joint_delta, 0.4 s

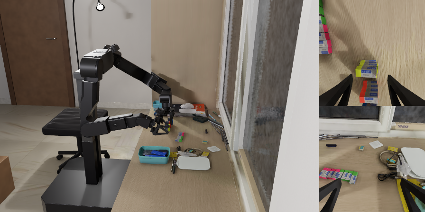R joints 4 6 -1 -106 -4 0 32, 446 -236 105, 94 -1 -34, 0 -100 3, 99. L joints 56 -14 -76 75 47 -40 -70, 428 -24 58, 6 -17 -98, -98 17 -9, 57. Camera 545 -1772 813, -9 94 -34, 100 9 0

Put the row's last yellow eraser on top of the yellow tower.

L561484490560581534457501
